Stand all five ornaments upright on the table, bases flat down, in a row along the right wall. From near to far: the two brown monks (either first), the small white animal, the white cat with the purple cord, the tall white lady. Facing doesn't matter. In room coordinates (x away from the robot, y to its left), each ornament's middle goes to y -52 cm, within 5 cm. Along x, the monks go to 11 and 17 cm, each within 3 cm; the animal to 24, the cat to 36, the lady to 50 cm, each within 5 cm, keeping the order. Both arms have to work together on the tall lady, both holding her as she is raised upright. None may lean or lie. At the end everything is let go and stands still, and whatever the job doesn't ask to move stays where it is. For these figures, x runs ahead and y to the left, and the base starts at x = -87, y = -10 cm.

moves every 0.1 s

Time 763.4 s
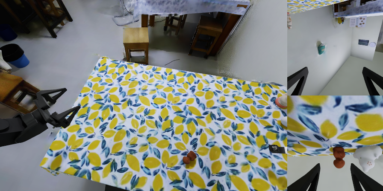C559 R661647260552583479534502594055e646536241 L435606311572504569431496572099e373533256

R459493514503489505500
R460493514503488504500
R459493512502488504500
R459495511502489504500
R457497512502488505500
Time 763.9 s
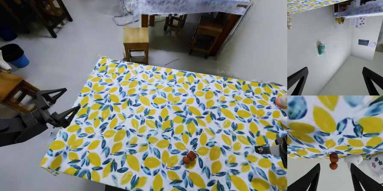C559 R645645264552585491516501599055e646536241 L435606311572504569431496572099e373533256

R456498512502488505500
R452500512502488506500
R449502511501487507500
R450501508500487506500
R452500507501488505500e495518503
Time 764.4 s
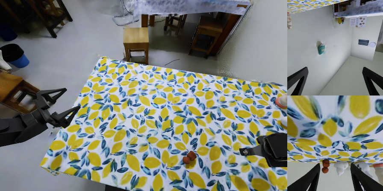C559 R629644267549587500499501600055e645540243 L435606311572504569431496572099e373533256

R451501506501489505500e495520503
R451502503500490506500
R452501504500489506500
R453499504501489505500
R453500502501490505500
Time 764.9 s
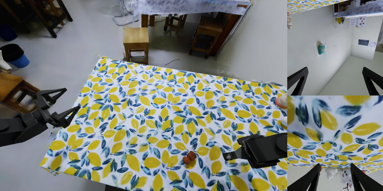C559 R610645269545589507482501598055e642548246 L435606311572504569431496572099e373533256

R451500501500490506500
R453500498499490505500
R453499499500490505500
R453499499500490505500
R453499498500491505500
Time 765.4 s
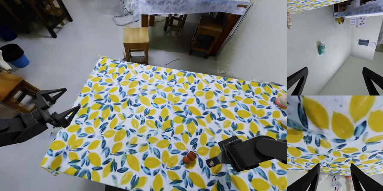C559 R589645268539591514466501594055e635560251 L435606311572504569431496572099e373533256

R454499497500491505500
R454499495499492504500
R455499494499492504500
R453499495499492505500
R455498494499492504500
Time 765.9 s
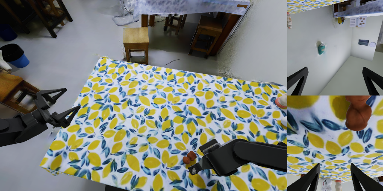C559 R573646266536592516456501590055e627571255 L435606311572504569431496572099e373533256

R457499494499492504500
R471498497500494504500e479500536
R477496499501494502500
R478498494499495501500
R474498494499492502500
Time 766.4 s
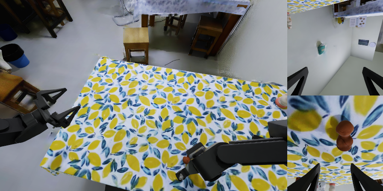C559 R558647264531593518449500586055e614572274 L435606311572504569431496572099e373533256

R478497497500495503500
R485497494499496502500
R486497496499497502500e483498517
R486497499500497502500
R488497499500497501500
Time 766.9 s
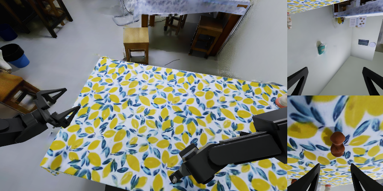C559 R552647263530594519446500584055e606572282 L435606311572504569431496572099e373533256

R489498496499497501500
R488497499500496501500
R489497499
R493497499
R496498499e501501499
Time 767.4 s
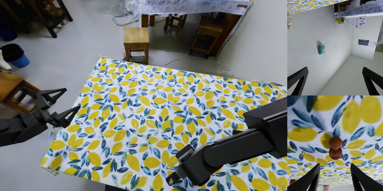C559 R549647262529594520444500583055e601571287 L435606311572504569431496572099e373533256

R497498498e503502497
R497498499
R497498499e503502497
R497498498e503502497
R497498499e503502497
R497498499e503502497
Re503502497
Re504502496
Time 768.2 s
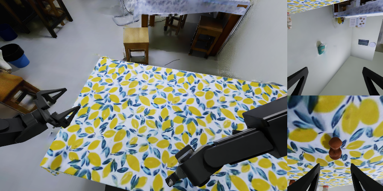C559 R548646262528594520443499582055e600571287 L435606311572504569431496572099e373533256

Re505502495
Re505502495
Re505502495
R503509502499500500507
R505517504499500500507
R509524507
R512526509502501498500e507509488
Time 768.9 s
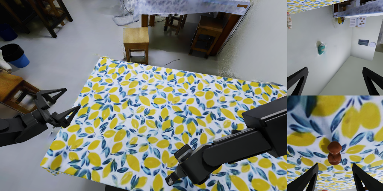C559 R548650263525595519441499581061e600572287 L435606311572504569431496572099e373533256

R512524507e508511486
R510521502500503498500
R511513506502502498500
R510511507502502498500
R510512504501502498500
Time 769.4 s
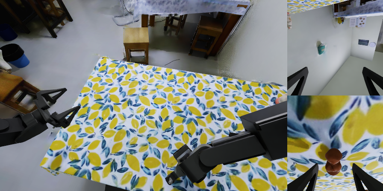C559 R549656263525595520441499580061e601574284 L435606311572504569431496572099e373533256

R511513504501502498500e508506489
R510513503500502498500e509507488
R511513502500504498500
R513512505501503497500
R512510506501502498500
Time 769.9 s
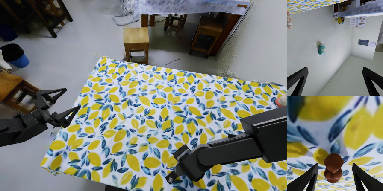C559 R550660264525595519441499580061e601576282 L435606311572504569431496572099e373533256

R510507504501502498500
R510505503501502498500
R509505502501502498500
R509504502501502498500
R509505502501502498500
R508504502
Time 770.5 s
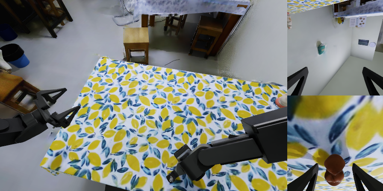C559 R551661264526595520441499581061e602576282 L435606311572504569431496572099e373533256

R505502502
hold
hold
hold
hold
R500501500500500500460
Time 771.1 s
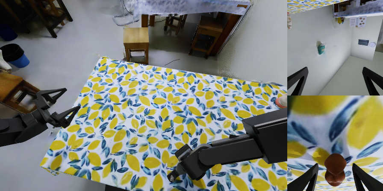C559 R552661265527594520442499581054e602576281 L435606311572504569431496572099e373533256

R500501500500500500460
R500500500500500500460
R500500500500500500467
R500500500500500500467
R500500500500500500467
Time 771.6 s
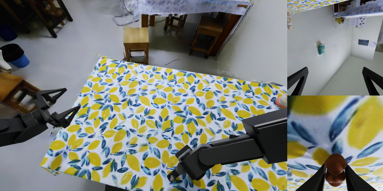C559 R552661265527594520442499581034e603576281 L435606311572504569431496572099e373533256

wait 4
R503492499499498501490
R507483498498497502490
R520484496495491506490
R526489495493485510490
R537493494493484508490e541469485
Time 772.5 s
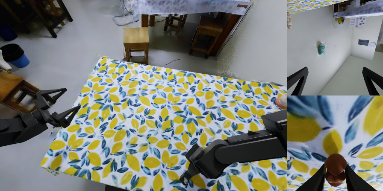C559 R561658264515597517430499571034e613567280 L435606311572504569431496572099e373533256

R537495489491484507490e539473479
R533495488490486507490
R528494491490485508490
R530494495491484507490e524472486
R535495492490484505490e524475481
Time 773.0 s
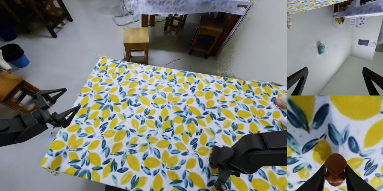C559 R576657261500600504413498549034e627554273 L435606311572504569431496572099e373533256

R534496486488487504490
R532497491489486504490
R535498495490485503490
R541499494490485501490e513484486
R544500492488485499490e513488483
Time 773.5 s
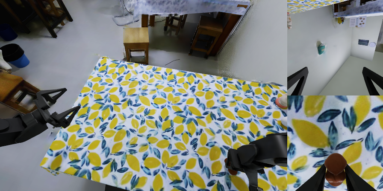C559 R594655255494597479402498519034e634543267 L435606311572504569431496572099e373533256

R541500490488488500490
R538501495489486500490
R541500494489485498490
R544501496489485497490e505497492
R543501493488486496490e506500489
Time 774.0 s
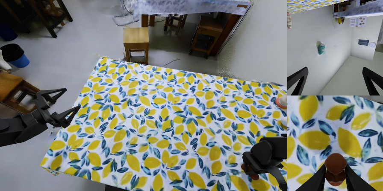C559 R611655250502590457401497490034e637539264 L435606311572504569431496572099e373533256

R541502493490488496490
R539501495489485496490
R539501494488485495490
R540501497489484494490e500507497
R537502498490484495490e500510495
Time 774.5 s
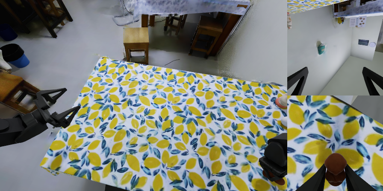C559 R631654246521579443407499463033e638540262 L435606311572504569431496572099e373533256

R532504496491487496490
R537502495489484493490
R538502493489484492490e496514500
R533503496489483492490e496516498
R531504494490486493490
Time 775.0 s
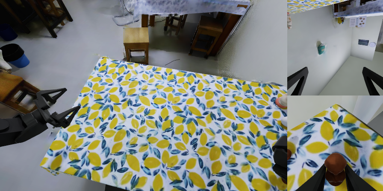C559 R650653241546564439420499440033e637545261 L435606311572504569431496572099e373533256

R532504497491485492490
R532504499492484491490
R532504494491483491490e495520497
R533503491490484490490e496520493
R518504493495493494490
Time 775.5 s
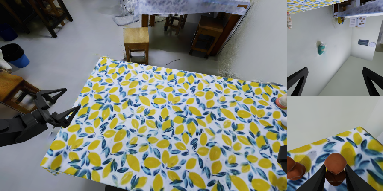C559 R667653237570547446439499421033e635552260 L435606311572504569431496572099e373533256

R515503501497492495490
R513504505497490495490
R514504502496490495490
R511503496495492496490
R507506497497495497490
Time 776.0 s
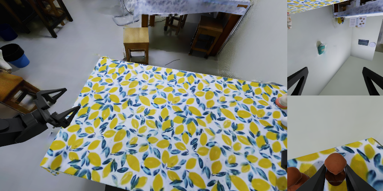C559 R675653238579539453449501414033e634555260 L435606311572504569431496572099e373533256

R503511501498496498490
R500513502498496499490
R501511501498496499490
R502509500498496499490
R502510500498496498490
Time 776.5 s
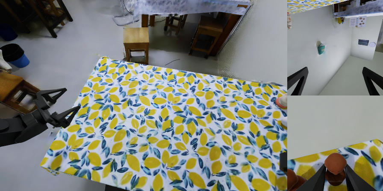C559 R677656237582536455452501412033e631560261 L435606311572504569431496572099e373533256

R501510501498497499490
R498508502498497500490
R498505503
R496506502
R495506502
